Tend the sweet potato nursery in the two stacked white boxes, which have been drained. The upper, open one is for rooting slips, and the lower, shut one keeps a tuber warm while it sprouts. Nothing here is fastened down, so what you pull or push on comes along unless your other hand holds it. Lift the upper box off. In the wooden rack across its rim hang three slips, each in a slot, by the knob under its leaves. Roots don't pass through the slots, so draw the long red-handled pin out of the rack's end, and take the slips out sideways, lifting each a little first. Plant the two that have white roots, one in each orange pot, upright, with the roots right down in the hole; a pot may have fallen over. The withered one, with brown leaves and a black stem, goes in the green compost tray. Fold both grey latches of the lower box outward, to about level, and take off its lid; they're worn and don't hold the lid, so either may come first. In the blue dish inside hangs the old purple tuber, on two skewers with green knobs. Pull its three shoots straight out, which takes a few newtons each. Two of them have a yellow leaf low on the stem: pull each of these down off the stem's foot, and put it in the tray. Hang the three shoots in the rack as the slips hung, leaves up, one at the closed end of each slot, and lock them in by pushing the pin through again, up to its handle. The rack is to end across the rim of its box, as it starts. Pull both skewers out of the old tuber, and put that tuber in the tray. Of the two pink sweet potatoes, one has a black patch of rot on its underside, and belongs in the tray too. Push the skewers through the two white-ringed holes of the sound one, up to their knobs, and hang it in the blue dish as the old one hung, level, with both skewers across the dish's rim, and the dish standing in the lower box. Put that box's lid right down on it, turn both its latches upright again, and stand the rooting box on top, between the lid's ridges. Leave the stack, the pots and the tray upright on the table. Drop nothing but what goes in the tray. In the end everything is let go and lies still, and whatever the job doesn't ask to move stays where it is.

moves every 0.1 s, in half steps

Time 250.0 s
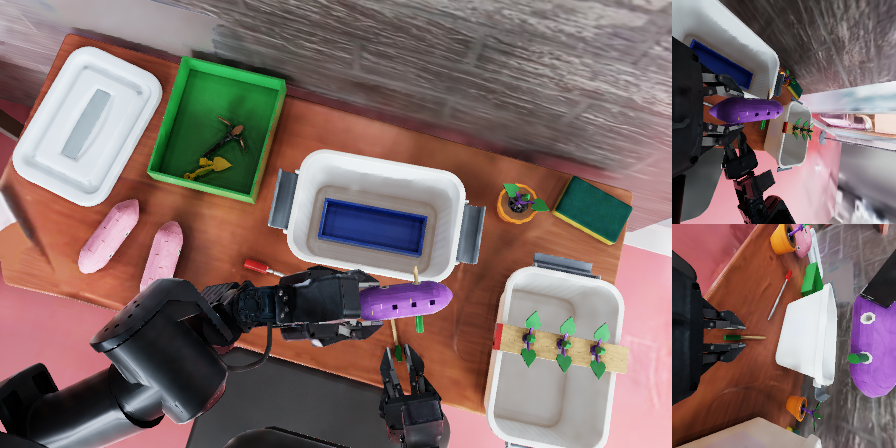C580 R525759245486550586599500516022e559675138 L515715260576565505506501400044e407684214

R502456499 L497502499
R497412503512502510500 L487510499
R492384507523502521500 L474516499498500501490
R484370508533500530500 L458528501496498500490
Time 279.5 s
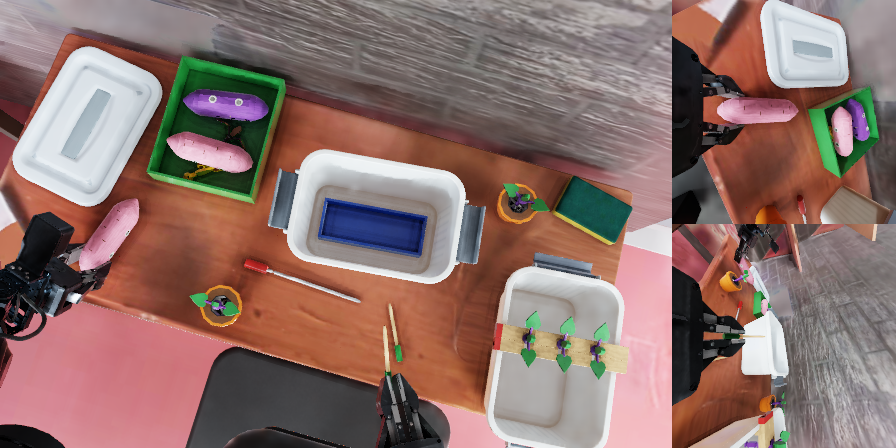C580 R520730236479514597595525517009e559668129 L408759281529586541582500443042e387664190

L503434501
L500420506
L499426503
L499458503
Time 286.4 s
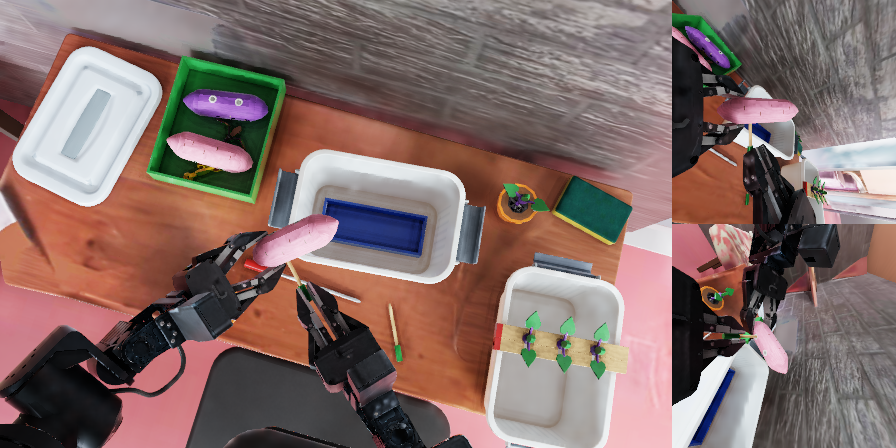C580 R492718266449523583586513549009e559681147 L481720280571540558547534418042e393667184

R494484517e509508518 L505502492
R500500500500500500492 L507502489
R500500500 L507504489
L505504490
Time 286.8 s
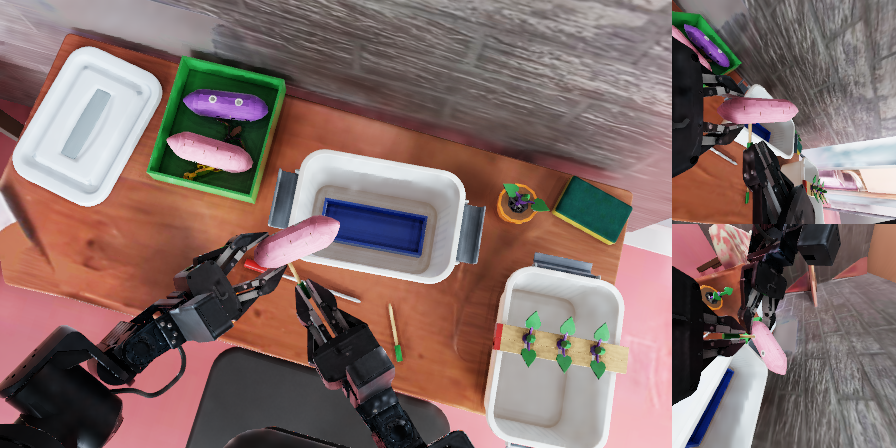C580 R491718266449523583586513549009e560682148 L482720279572540557546533418042e393667184

L502502495
L502502495
L500502496
R502502495
R505502490
R505502490
R502502493
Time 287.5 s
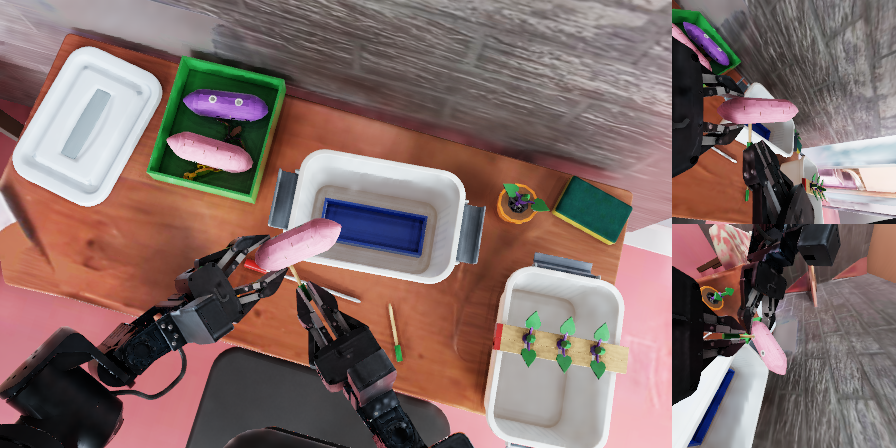C580 R492718265449522583586513549009e561682148 L482720278572540556546533418042e393667184

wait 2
R499498503
R496498508
R493496511
R494494513
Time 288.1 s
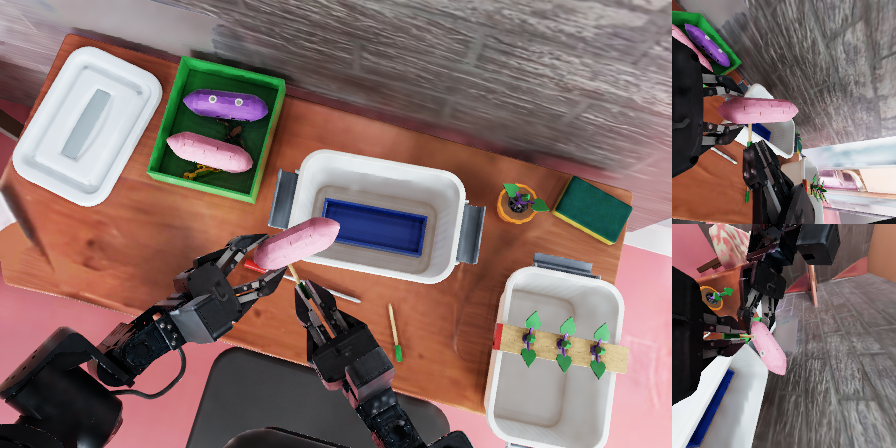C580 R491718266449523583586513549009e560682149 L482720279572540557547533418042e393667184

R493492515
R493488515503498503492 L505500496
R493482515508496504492e511508519 L507500495
R494482517507498502492e514508520 L507500495
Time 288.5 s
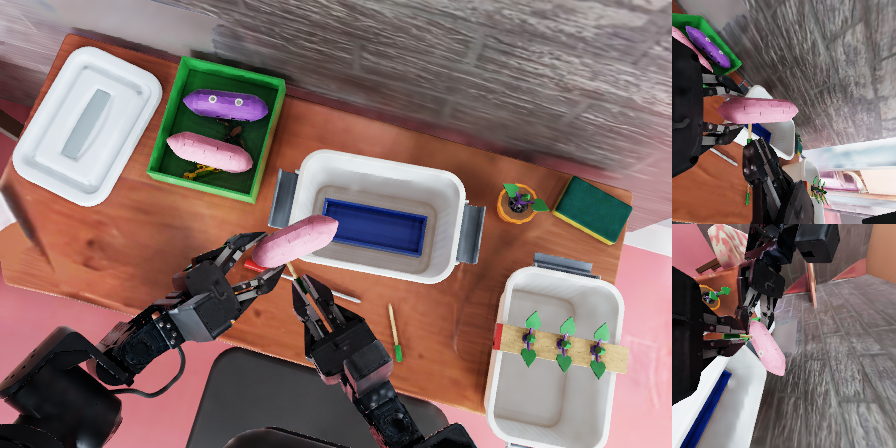C580 R490718268448522583585513551009e561683151 L481720279571540557547533418042e393667184

R493484515504498500492 L506500493
R493486515 L504502494
R493488515
R493488515
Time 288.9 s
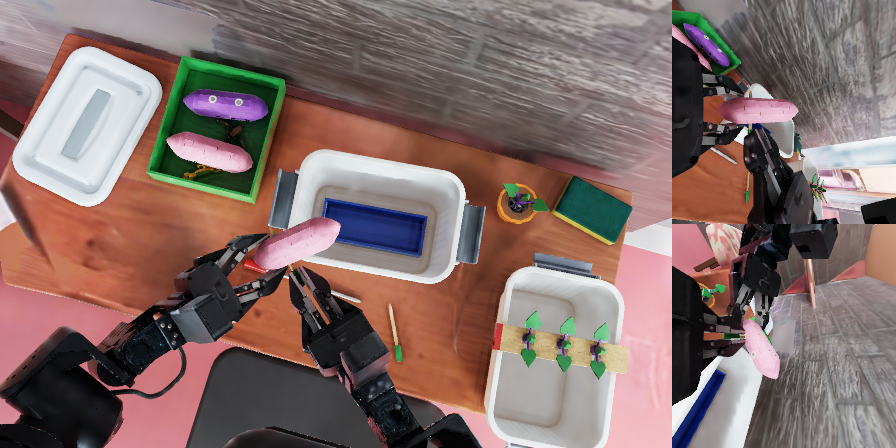C580 R489716271447521582585513551009e561684153 L482720279572540557546533418042e393667184

R492488514500498500492
R493488515
R493486515
R495490508e507504512
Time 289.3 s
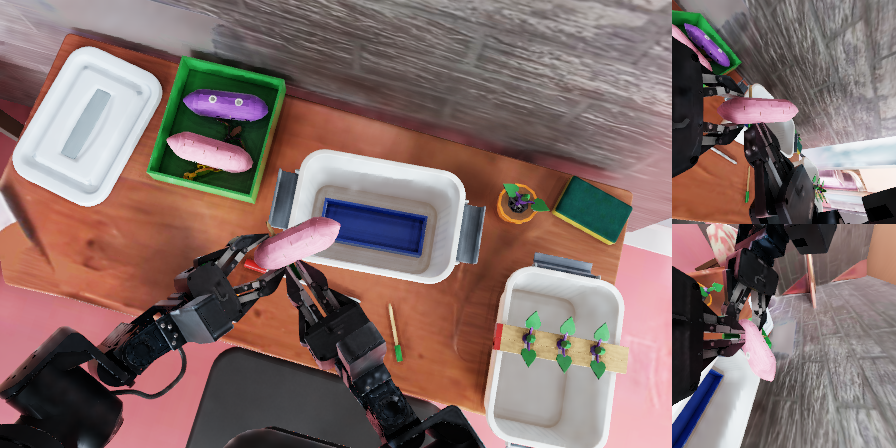C580 R488716272447522582585513552009e560685155 L482720279572540557547533418042e393667184

R496490506e508502510
R498490505
R498490505
R498490505
R500490504
R500490504
R498490505
R498490505
R502492499503500501514
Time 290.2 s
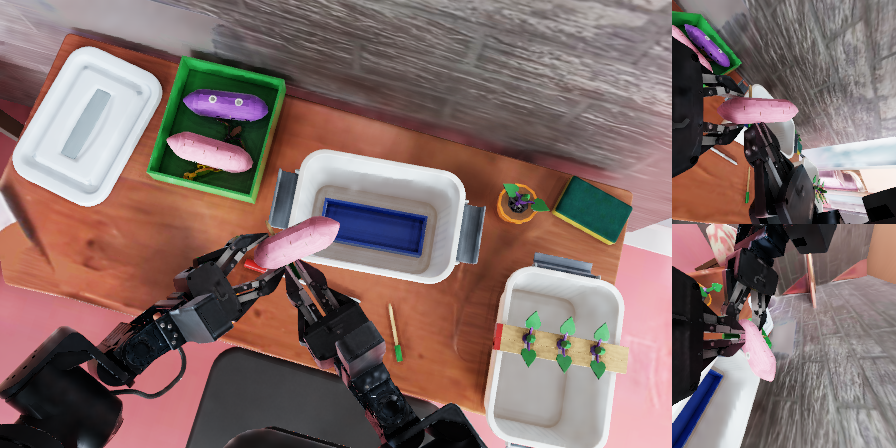C580 R488716272447522582585513552009e561685156 L482720279572540557547533418042e393667184

R504494494503500501508
R503494497503500501506
hold
R513494484
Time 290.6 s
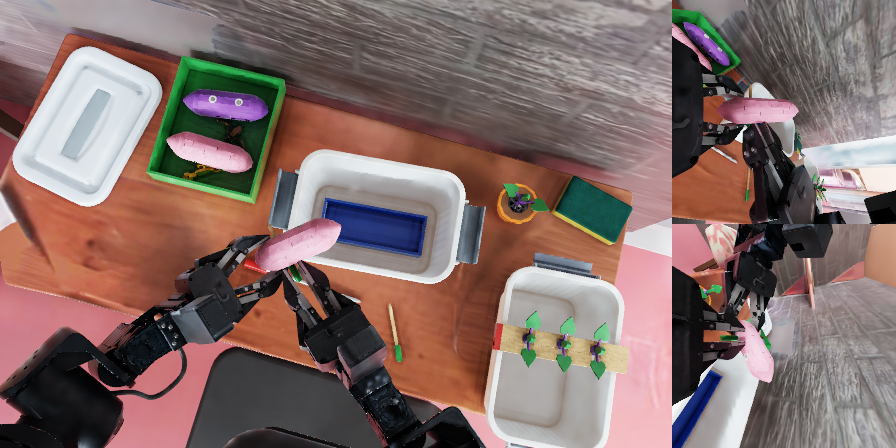C580 R488714271446520582584513552016e563684154 L482721278572541556546533417042e393667184

R524490467
R547516448493510494500 L497498503
R562538438489518489500 L498498505
R571566433487522488500 L500498504
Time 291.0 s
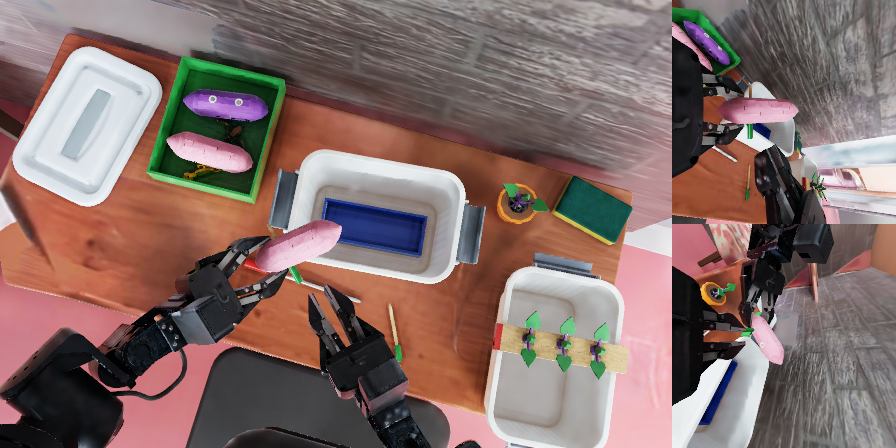C580 R498717262455525586589511544016e567679146 L482721278572541556546532417042e393667184

R577586437484524487500 L500498504
R580598436482524486506 L498498505
R581594437484522485506 L497498503
R579594438486522486506 L499498503
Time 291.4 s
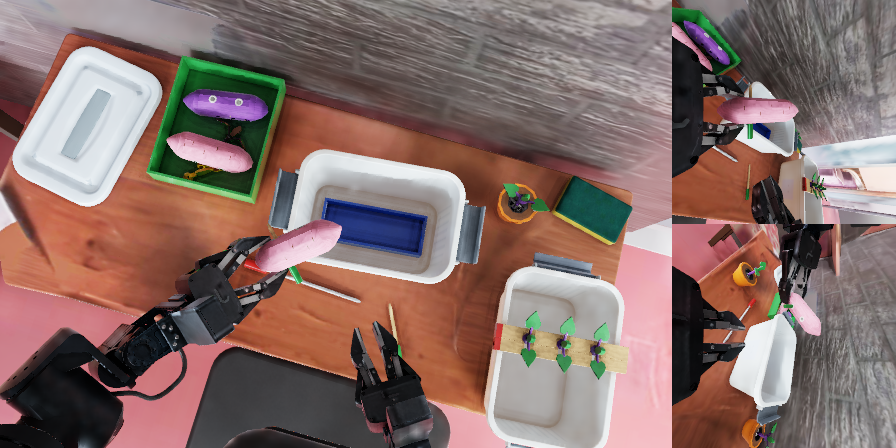C580 R514735251473537589596505527021e568673138 L482721278572541556546532417042e393667184

R579594438486522486500 L500498504
R562576449488516490500 L500498504
R544554464491512493500 L500498504
R524526485497506497500e486498492 L500498504
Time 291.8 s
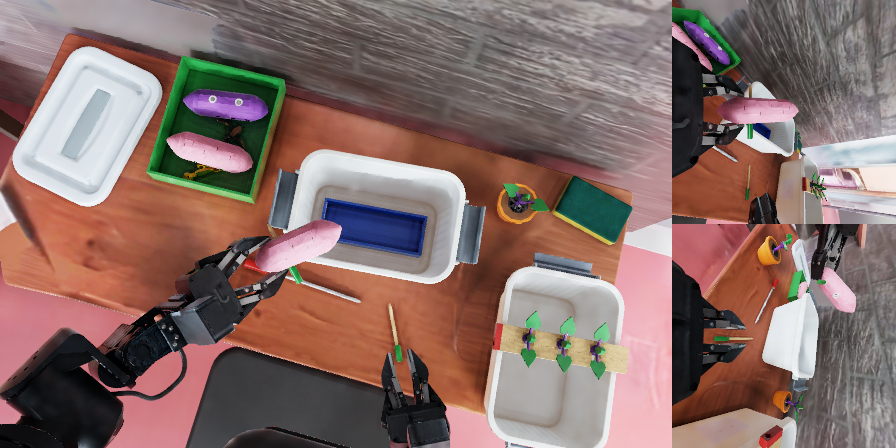C580 R525747243485544589599501517023e568671135 L482721278572541556546532417042e393667184

R508510493 L500498504
R502502499 L499498503
hold
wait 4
R500524506497500499500
